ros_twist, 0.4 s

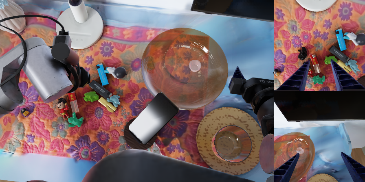R 434 -219 227, 80 12 -59, 14 -99 -2, 103. L 326 260 83, 24 6 -97, 28 -96 1, 53. Camera 141 16 878, 25 7 -97, 26 -97 0

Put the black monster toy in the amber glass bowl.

right_twist: {linear: {x: 0.000, y: 0.000, z: 0.000}, angular: {x: 0.00, y: 0.00, z: 0.00}}
right_gripper: {position: 0.103}
left_twist: {linear: {x: -0.031, y: 0.064, z: -0.017}, angular: {x: -0.03, y: 0.07, z: 0.21}}
left_gripper: {position: 0.053}
